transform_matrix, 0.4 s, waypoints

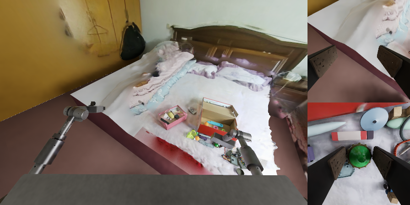R 508 -560 17, 21 -13 -97, -54 -84 0, 49. L 663 443 306, 72 0 -69, 1 -100 2, 78. Base. Camera 81 2 918, 73 0 -68, 0 -100 1
right matrix: 0.817 -0.538 0.205 0.508 -0.522 -0.843 -0.130 -0.560 0.243 -0.001 -0.970 0.017; gripper: 0.049
left matrix: 0.690 0.014 0.723 0.663 0.021 -1.000 0.000 0.443 0.723 0.015 -0.691 0.306; gripper: 0.078
base: 0.000 0.000 0.000

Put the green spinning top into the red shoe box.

right matrix: 0.819 -0.538 0.201 0.507 -0.522 -0.843 -0.130 -0.560 0.240 0.002 -0.971 0.033; gripper: 0.043
left matrix: 0.689 0.011 0.725 0.663 0.019 -1.000 -0.004 0.444 0.725 0.016 -0.689 0.306
